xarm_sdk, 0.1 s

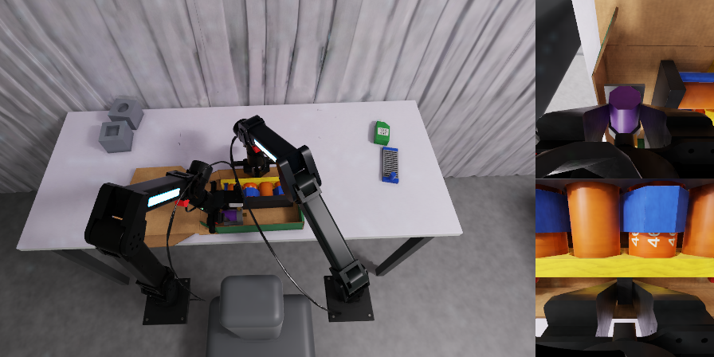R 410 2 39, -9 -1 -100, -4 100 0, 14. L 245 98 79, 0 -45 -89, 100 4 -2, 34. Camera -159 -43 1004, 50 1 -87, -1 -100 -2
right.set_servo_cartesian([409.8, 2.0, 39.4, -179.8, -5.3, -177.8])
right.set_gripper_position(140)
left.set_servo_cartesian([244.6, 98.1, 79.0, -178.9, 26.8, 92.9])
left.set_gripper_position(344)

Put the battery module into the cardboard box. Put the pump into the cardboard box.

right.set_servo_cartesian([401.8, 2.7, 34.4, -179.3, -6.8, -177.8])
right.set_gripper_position(0)
left.set_servo_cartesian([250.2, 99.2, 54.8, -180.4, 26.6, 92.6])
left.set_gripper_position(0)
